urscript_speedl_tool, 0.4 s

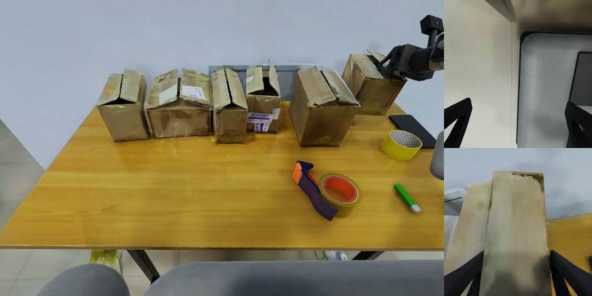R 497 280 631, -8 56 82, 97 23 -6, 59. L -182 822 107, -1 99 15, 100 0 2, 89. Base. Camera 481, 0 69 72, 100 0 0

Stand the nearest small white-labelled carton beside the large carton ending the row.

speedl(in_tool([-0.081, 0.037, 0.046, -0.02, -0.02, -0.01]), a=5) # right
rq_move(102) # right
speedl(in_tool([0.000, 0.000, 0.000, 0.00, 0.00, 0.00]), a=5) # left
rq_move(2) # left
set_base([0.000, 0.000, 0.000])
